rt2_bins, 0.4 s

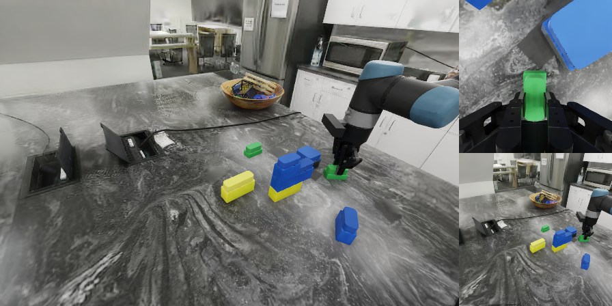R 399 -100 39, 0 1 -100, 50 -87 0, 21. Camera 431 499 424, 43 -70 -58, -84 -54 4

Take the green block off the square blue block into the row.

0 128 128 129 128 128 128 94
